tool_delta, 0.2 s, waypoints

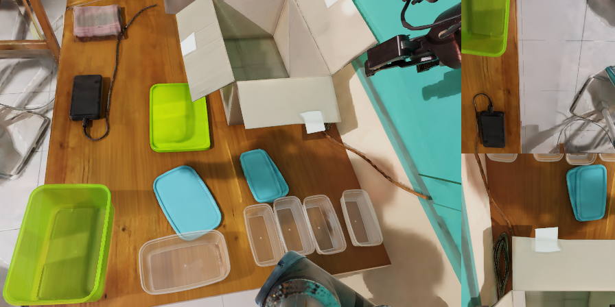R 293 345 377, -10 88 46, -98 -1 -18, 88. L -430 346 227, -10 87 48, -98 0 -20, 88. Camera 758, 9 86 51, 99 -10 0

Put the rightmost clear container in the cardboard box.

R505499505500501500460
